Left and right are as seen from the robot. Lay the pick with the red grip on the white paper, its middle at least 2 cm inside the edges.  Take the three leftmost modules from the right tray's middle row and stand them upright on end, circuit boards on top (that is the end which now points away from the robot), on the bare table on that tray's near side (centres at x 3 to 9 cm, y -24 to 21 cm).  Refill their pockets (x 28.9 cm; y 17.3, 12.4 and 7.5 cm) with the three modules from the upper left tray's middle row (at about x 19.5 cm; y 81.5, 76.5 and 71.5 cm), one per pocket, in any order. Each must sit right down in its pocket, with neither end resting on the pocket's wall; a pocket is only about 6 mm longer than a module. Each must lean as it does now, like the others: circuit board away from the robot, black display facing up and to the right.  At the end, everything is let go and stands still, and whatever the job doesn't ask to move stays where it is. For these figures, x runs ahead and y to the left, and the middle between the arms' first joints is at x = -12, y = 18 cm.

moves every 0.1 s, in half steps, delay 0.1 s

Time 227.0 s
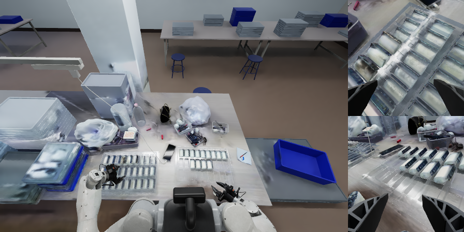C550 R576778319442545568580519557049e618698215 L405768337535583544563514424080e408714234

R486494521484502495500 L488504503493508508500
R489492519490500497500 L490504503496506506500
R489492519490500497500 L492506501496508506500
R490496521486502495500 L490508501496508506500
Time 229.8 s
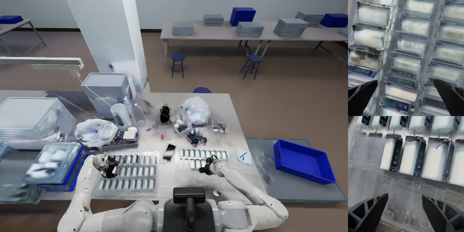C550 R559785346468592523594529517049e629719272 L391773343517598514523510403080e396693258

R461478537492500505500 L490506501495508508500
R455478541492500505500e475514564 L488506501493510508500
R453476543491500507500e475504568 L488506503493510508500
R463470545498500506500 L490506501496506506500
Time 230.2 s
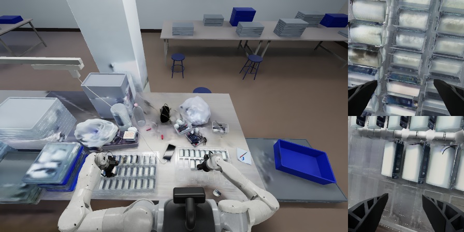C550 R556786349471595513595528511049e625723282 L389774344512599510517508402080e395692261

R459470543497500508500 L492506501496506506500
R455478535493498508500 L490506501496508506500
R457478537493498508500e478492555 L490504503496508506500
R455478535495498508500e482482553 L490504501496506506500
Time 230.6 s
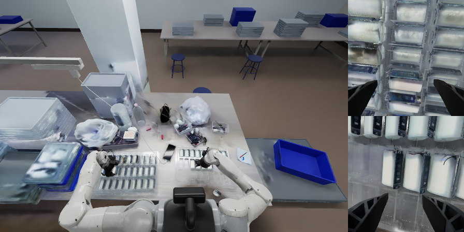C550 R554786353474596506596526506049e621724291 L387775344509599507511506401080e395690264

R463474537498500506500 L492504501498506504500
R459472535499498508500 L492506499498504504500
R458476527499498510500 L494504500
R460480523499498510500e490480533 L496504500498504504500
